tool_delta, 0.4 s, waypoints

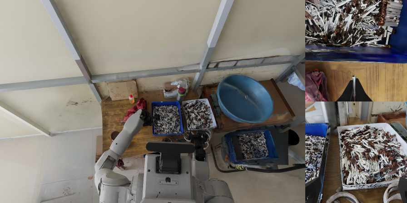R 334 1264 444, 9 36 93, 100 -2 -8, 89. L -25 1326 530, 26 97 0, 8 -2 -100, 3. Camera 1432, 0 87 49, 100 0 0

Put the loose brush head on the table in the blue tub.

R499499500 L557480524499496511497
